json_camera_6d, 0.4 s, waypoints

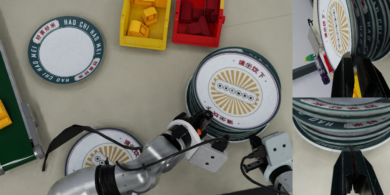R 235 91 890, -33 -59 74, 93 -35 13, 0. L 122 37 809, 59 -34 73, -40 67 63, 7. Camera 914, 0 -36 -93
{"right": {"position": [0.235, 0.091, 0.890], "rotation": [-0.180, -0.725, -0.665, 0.928, -0.348, 0.129], "gripper": 0.000}, "left": {"position": [0.122, 0.037, 0.809], "rotation": [0.703, 0.661, -0.262, -0.395, 0.669, 0.629], "gripper": 0.007}}

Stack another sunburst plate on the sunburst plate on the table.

{"right": {"position": [0.233, 0.094, 0.893], "rotation": [-0.170, -0.734, -0.657, 0.929, -0.342, 0.142], "gripper": 0.000}, "left": {"position": [0.122, 0.031, 0.802], "rotation": [0.708, 0.659, -0.254, -0.378, 0.658, 0.652], "gripper": 0.000}}
